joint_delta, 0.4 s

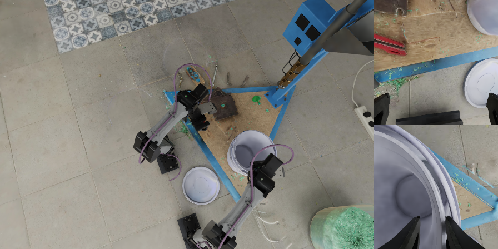R joints 29 107 108 -70 5 42, 381 -32 225, 35 11 -93, -20 -96 -19, 22. L joints 29 72 70 -81 21 22, 218 281 210, 28 -26 -92, 6 -96 29, 89. Camera 42 10 1262, 10 26 -96, 94 -35 0

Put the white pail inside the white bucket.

R504544691369514511499 L500500500500500500501
